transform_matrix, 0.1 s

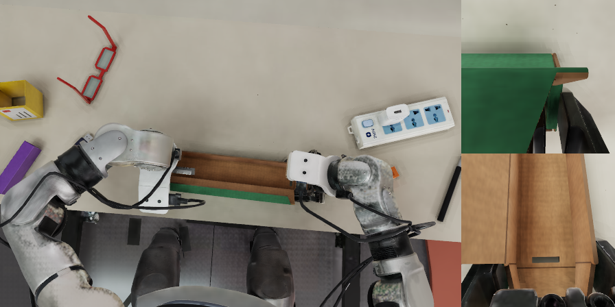R 262 -95 12, -3 68 -73, 100 2 -2, 51. L 255 122 25, 6 -1 -100, -2 100 -1, 9. Camera 132 -12 852, 19 3 -98, 14 -99 0
right matrix: -0.004 1.000 -0.028 0.262 0.733 0.022 0.680 -0.095 0.680 -0.018 -0.733 0.012; gripper: 0.051
left matrix: -0.998 -0.024 0.058 0.255 -0.025 1.000 -0.010 0.122 -0.058 -0.012 -0.998 0.025; gripper: 0.009

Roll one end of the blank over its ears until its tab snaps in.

right matrix: -0.003 1.000 -0.030 0.261 0.733 0.023 0.680 -0.095 0.680 -0.020 -0.733 0.012; gripper: 0.066
left matrix: -0.998 -0.027 0.059 0.255 -0.028 1.000 -0.010 0.122 -0.058 -0.011 -0.998 0.025; gripper: 0.000
